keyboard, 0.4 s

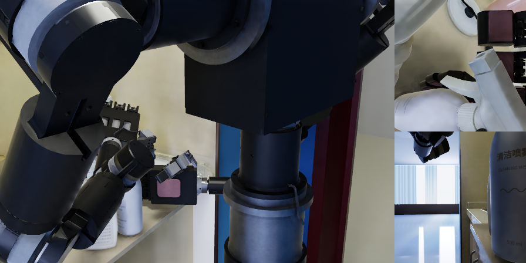R -127 635 1315, -57 -75 -33, -69 66 -30, 100, tips -33 87 166, 24 194 215, 20 221 190, 20 239 159. L -179 547 1308, 66 42 62, 69 0 -73, 13, tips -20 -100 154, -27 -128 146, -38 -130 108, -40 -146 81. Base. Camera 757, 0 34 94, 100 0 0

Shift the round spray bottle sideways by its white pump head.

R> a2 f1 s1 q2 x1 L> d5 r10 w10 x1
